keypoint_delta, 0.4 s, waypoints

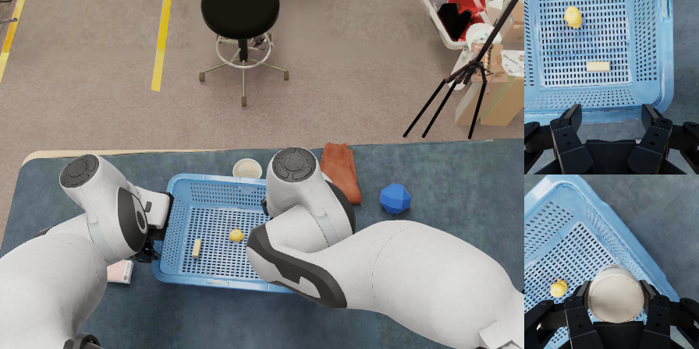R 48 982 339, 1 100 0, 71 0 -70, 50. L -235 998 330, 19 98 -3, -14 0 -99, 65. Camera 1137, -1 90 44, 100 1 0

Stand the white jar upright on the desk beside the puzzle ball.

R617509505528500472471500528 L590574513454504502454504511
